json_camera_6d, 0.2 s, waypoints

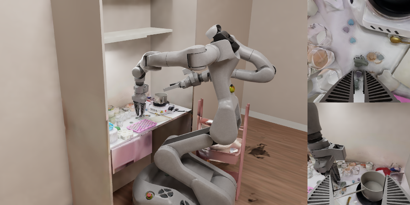R 100 -105 2127, -86 24 46, 38 -29 88, 119. L -97 83 2143, -1 87 49, 89 24 -40, 23. Camera 836, 0 -94 -34
{"right": {"position": [0.100, -0.105, 2.127], "rotation": [-0.345, -0.925, -0.159, 0.384, -0.294, 0.876], "gripper": 0.119}, "left": {"position": [-0.097, 0.083, 2.143], "rotation": [0.462, -0.433, 0.774, 0.887, 0.239, -0.395], "gripper": 0.023}}

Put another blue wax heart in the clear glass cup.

{"right": {"position": [0.100, -0.105, 2.127], "rotation": [-0.345, -0.925, -0.159, 0.384, -0.294, 0.876], "gripper": 0.119}, "left": {"position": [-0.097, 0.085, 2.144], "rotation": [0.462, -0.433, 0.774, 0.887, 0.237, -0.396], "gripper": 0.025}}
